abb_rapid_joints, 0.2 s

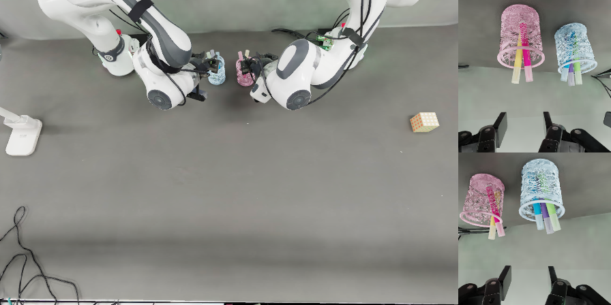R joints 15 15 31 -126 49 101 42, 150 -73 217, -84 31 -45, -34 -94 0, 46. L joints -13 15 -30 -128 -48 101 -36, 156 86 213, -83 -32 -45, 34 -94 3, 46. Camera 799 32 942, -34 -4 -94, 0 100 -4
T_ROB_R: MoveAbsJ [15.0,15.1,30.6,-126.1,49.2,101.0,41.9], vmax, fine, tool0;
T_ROB_R: g_MoveTo 46.0;
T_ROB_L: MoveAbsJ [-13.1,14.8,-30.2,-127.7,-48.4,100.6,-36.4], vmax, fine, tool0;
T_ROB_L: g_MoveTo 45.8;

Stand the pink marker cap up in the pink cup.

T_ROB_L: MoveAbsJ [-13.0,13.9,-30.2,-128.2,-48.1,99.8,-37.9], vmax, fine, tool0;
T_ROB_L: g_MoveTo 45.7;
